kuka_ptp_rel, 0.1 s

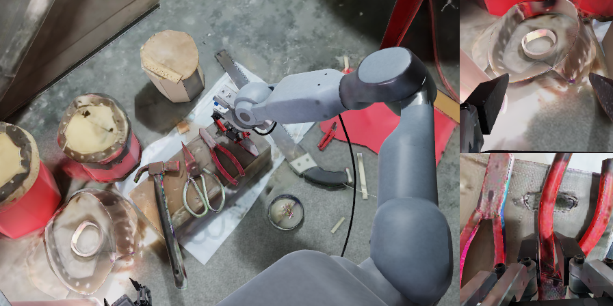R joints 11 47 -89 76 106 -32 15, 508 -265 122, 20 7 -98, 35 -94 0, 15. L joints 87 -41 16 -118 -43 -5 -55, 309 212 197, 79 7 -60, 9 -100 0, 74. Camera 88 35 1452, 27 -19 -95, -57 -82 0

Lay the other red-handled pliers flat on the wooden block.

R: PTP_REL {A1 0.84, A2 0.51, A3 -1.93, A4 -0.09, A5 1.29, A6 1.21, A7 -0.24}
R: GRIP(28.0)
L: GRIP(74.8)
